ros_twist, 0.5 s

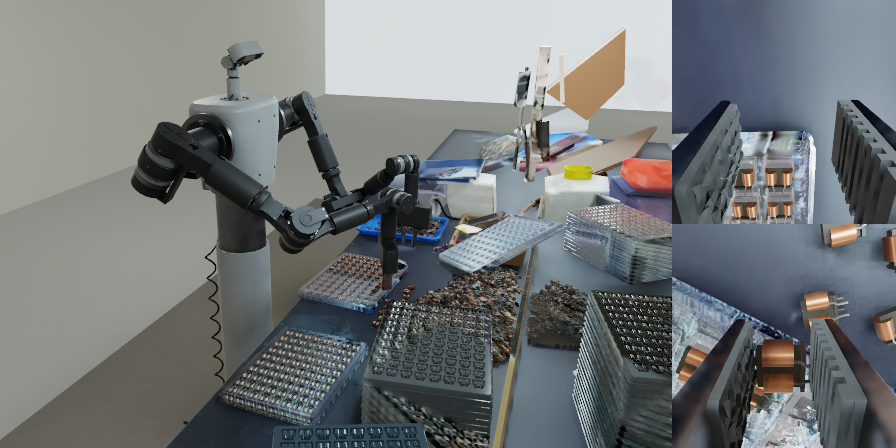R 513 -29 59, 0 1 -100, 39 -92 -1, 20. L 511 255 91, 0 -1 -100, 99 -12 0, 33. Camera 945 -1677 874, -32 88 -34, 94 34 0

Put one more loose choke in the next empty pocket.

right_twist: {linear: {x: -0.055, y: -0.049, z: -0.004}, angular: {x: 0.01, y: 0.00, z: -0.80}}
right_gripper: {position: 0.014}
left_twist: {linear: {x: 0.000, y: 0.000, z: 0.000}, angular: {x: 0.00, y: 0.00, z: 0.00}}
left_gripper: {position: 0.032}
